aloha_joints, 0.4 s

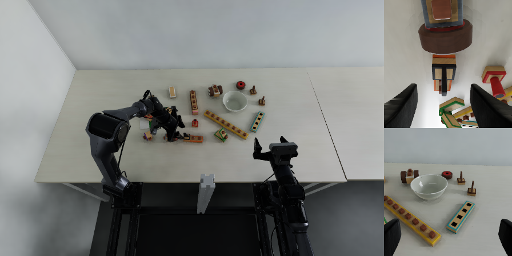R joints 7 0 0 1 21 0, 184 -286 191, 96 7 -29, 7 -100 0, 100. L joints -22 105 -57 -41 46 -79, 278 80 80, -3 -50 -87, 100 -7 0, 55. Camera -170 16 934, 48 1 -88, 2 -100 0
[-0.381, 1.831, -1.003, -0.710, 0.809, -1.374, 0.55, 0.120, 0.005, -0.003, 0.012, 0.369, 0.007, 1.00]

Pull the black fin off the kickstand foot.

[-0.446, 1.941, -0.998, -0.785, 0.704, -1.320, 0.54, 0.120, 0.005, -0.003, 0.012, 0.369, 0.007, 1.00]
